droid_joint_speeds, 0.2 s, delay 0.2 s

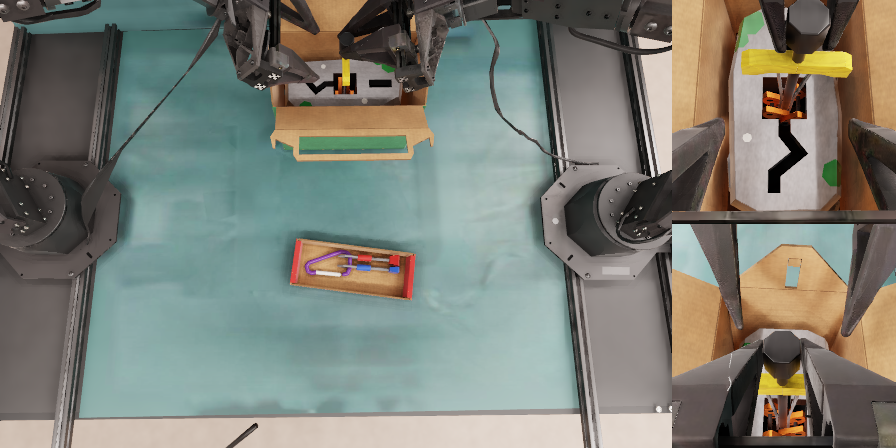R joints -35 -2 25 76 32 -95, 189 -18 237, -1 89 -46, 100 4 6, 18. L joints 34 -1 19 -42 37 59, 197 37 207, 1 -74 -68, -100 -2 1, 69. Camera -137 12 681, 19 -2 -98, 0 -100 2

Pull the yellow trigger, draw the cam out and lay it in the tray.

[0.01, 0.04, 0.09, 0.19, -0.05, -0.21, 1.00, 0.00, 0.00, -0.01, 0.01, 0.01, -0.01, 0.00]
